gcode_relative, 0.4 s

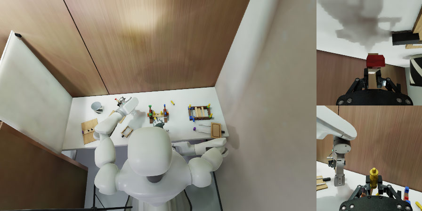R 423 -23 190, 90 37 23, 34 -93 15, 14. L 680 277 68, 51 49 -70, -70 71 -1, 14. Camera -136 -29 1298, 52 -2 -85, -7 -100 -3

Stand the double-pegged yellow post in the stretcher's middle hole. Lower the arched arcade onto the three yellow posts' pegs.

T1 G91 G1 X31.0 Y-10.3 Z-39.7 A1.0 B13.4 C-10.1 S0.0
T2 G91 G1 X0.0 Y0.0 Z0.0 A0.0 B0.0 C0.0 S0.0
